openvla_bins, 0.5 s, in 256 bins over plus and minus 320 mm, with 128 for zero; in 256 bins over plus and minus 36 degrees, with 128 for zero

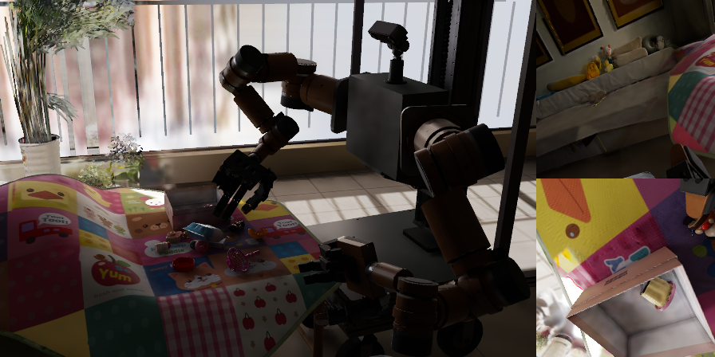R -109 104 1967, -26 88 39, 80 -4 60, 92, tips -94 -64 157, -133 -160 152, -109 -180 149, -37 -90 42, -19 -109 34. L 103 282 1393, -85 49 -17, -47 -58 67, 151, tips -95 46 167, -184 208 114, -159 232 111, -37 91 42, -19 109 34. Camera 843, 0 -94 -34

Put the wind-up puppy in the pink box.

128 139 132 128 128 128 154 128 128 128 128 128 128 128 128 128 128 128 128 128 128 128 128 128 128 128 128 128 255 128 128 128 128 128 128 128 128 128 128 128 128 128 128 128
